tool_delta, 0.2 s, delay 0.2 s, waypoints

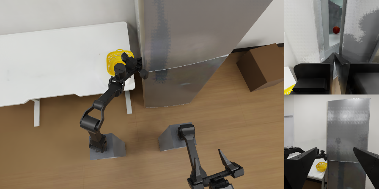R 231 668 -4, -31 -29 90, 95 -5 31, 86. L 9 895 520, 69 5 72, 72 -2 -69, 0. Camera 1224, 0 95 32, 100 0 0

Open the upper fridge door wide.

R500500500499500500500 L500524487502501500500
